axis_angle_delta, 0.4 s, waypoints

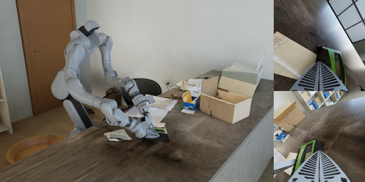R 619 -309 52, 55 61 -57, 33 -79 -52, 0. L 567 -188 46, 64 -32 -69, 31 -72 62, 0. Camera 987 -1664 856, -33 88 -34, 94 35 0

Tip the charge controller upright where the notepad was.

right position: -1.3 2.2 3.0; rotation: 0.84 0.48 0.25 1.3
left position: -0.3 0.9 0.0; rotation: -0.28 -0.89 -0.35 0.4
